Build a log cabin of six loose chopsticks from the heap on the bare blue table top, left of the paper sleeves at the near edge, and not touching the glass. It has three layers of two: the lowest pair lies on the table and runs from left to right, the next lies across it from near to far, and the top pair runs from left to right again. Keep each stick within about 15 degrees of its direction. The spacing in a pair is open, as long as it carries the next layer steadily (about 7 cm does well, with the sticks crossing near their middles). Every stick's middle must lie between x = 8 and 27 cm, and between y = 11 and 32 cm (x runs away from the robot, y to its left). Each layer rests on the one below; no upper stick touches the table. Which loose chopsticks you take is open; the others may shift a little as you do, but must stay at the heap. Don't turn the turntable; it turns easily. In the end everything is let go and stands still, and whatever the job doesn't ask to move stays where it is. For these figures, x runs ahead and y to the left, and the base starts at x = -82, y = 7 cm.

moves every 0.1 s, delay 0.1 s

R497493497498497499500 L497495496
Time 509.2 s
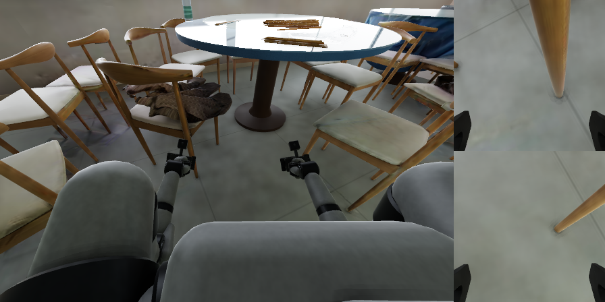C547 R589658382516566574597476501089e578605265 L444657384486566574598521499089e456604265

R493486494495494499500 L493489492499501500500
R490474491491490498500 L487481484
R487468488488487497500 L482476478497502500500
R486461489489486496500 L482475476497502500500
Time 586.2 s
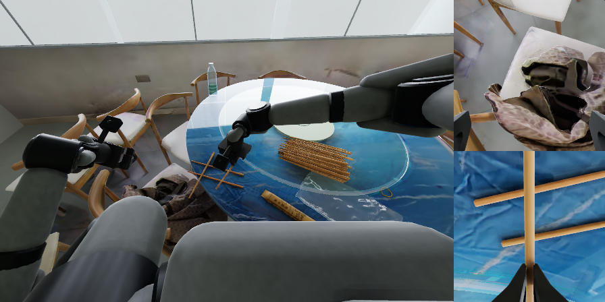C546 R505616343501600500411501546005e577528304 L410599340495577564596521482089e423584233

R457522497500485501496
R471532501500495501496
R487534504
R497531505
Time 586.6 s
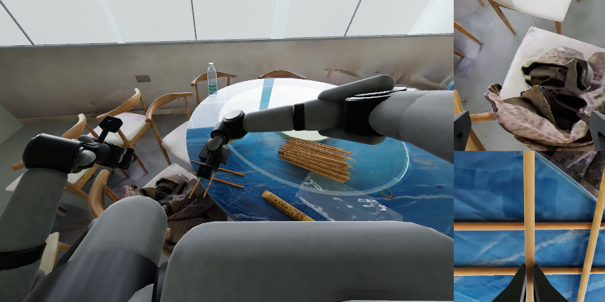C546 R490625343500600500404500530005e565536308 L410599340495577564596521482089e423584233

R499522503
R499516503
R495507500e498509500
R496503500e500506500
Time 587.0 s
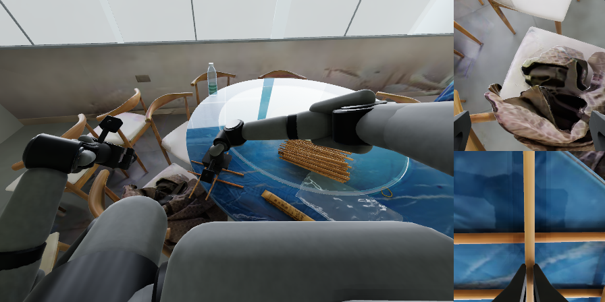C546 R491634345501600500405501530005e563542309 L410599340495577564596521482089e423584233

R497500499
R498499499
hold
hold
hold
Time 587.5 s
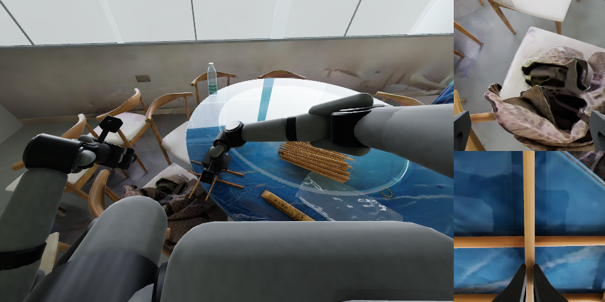C546 R491635345500600500405500530005e563543308 L410599340495577564596521482089e423584233

R499499500500499500514
R499500500500499500515
R500499500500500500512
R499498500
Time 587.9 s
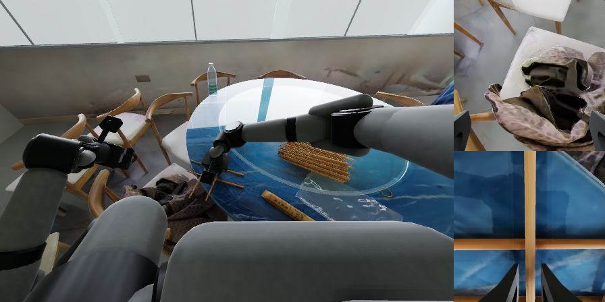C546 R491635344500600500404500529017e563544308 L410599340495577564596521482089e423584233

R500498501
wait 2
R500488500
R500477500
R503462502500506500500
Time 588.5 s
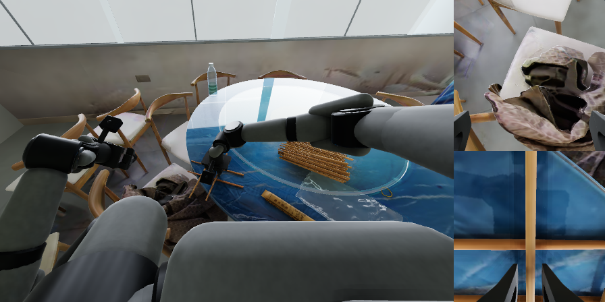C546 R490633344500600500404500528018e564542308 L410599340495577564596521482089e423584233

R511455505501513500500
R528461507501521500500
R541470508500526499500
R553485510500529499493
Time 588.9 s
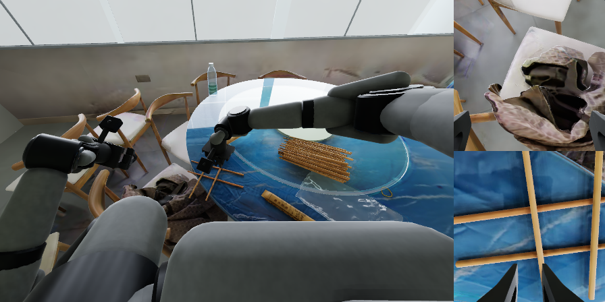C546 R495618345500600500412499547018e571533307 L410599340495577564596521482089e423584233

R555493509500528499493
R553497508500528500495
R553498507500528500500
R553498507500527500500
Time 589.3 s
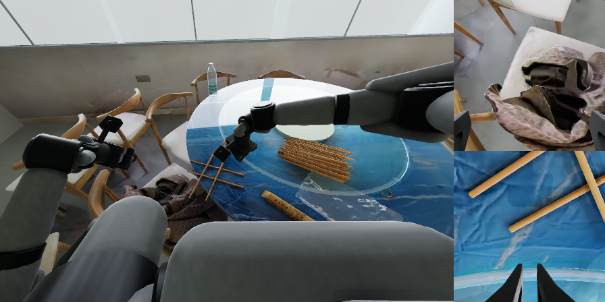C546 R515615348501600500437500577010e583529302 L410599340495577564596521482089e423584233

R552498507500527500500
R552498507501528500500
R551498507501528501500e525502484
R551499506500528501500e523504484
